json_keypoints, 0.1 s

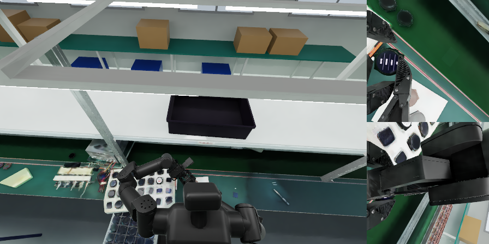R 364 71 123, 75 52 -41, 63 -75 20, 56. L 366 66 129, 31 -23 -92, -75 -65 -9, 73. Camera -75 75 1310, 63 1 -78, 5 -100 2
{"right": {"points": [274.3, 8.9, 172.6, 340.5, 99.4, 115.6, 388.1, 42.5, 130.8]}, "left": {"points": [328.2, 93.8, 239.1, 330.6, 36.0, 124.2, 400.5, 96.4, 132.8]}}

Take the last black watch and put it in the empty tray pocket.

{"right": {"points": [274.2, 8.8, 172.3, 344.6, 94.4, 116.7, 383.8, 47.5, 129.1]}, "left": {"points": [329.3, 92.3, 234.1, 332.5, 35.7, 119.2, 400.6, 94.5, 127.6]}}
